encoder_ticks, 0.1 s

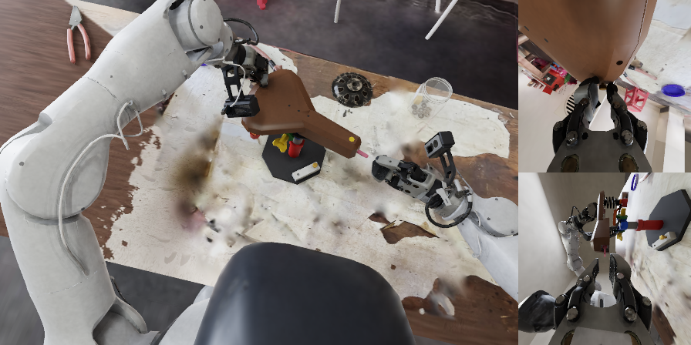R joints 44 -23 -58 -99 98 -25 46, 458 -177 217, 36 93 -2, 0 -2 -100, 18. L joints 133 72 -125 -59 96 -11 55, 601 120 243, 30 -45 -84, 0 88 -47, 12. Camera 159 27 868, 31 7 -95, 22 -98 0
2554,1788,1385,918,3160,1769,2569,18,3556,2867,622,1374,3135,1928,2671,12

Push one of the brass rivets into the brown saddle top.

2554,1788,1385,918,3160,1769,2569,18,3552,2864,622,1363,3136,1929,2661,27
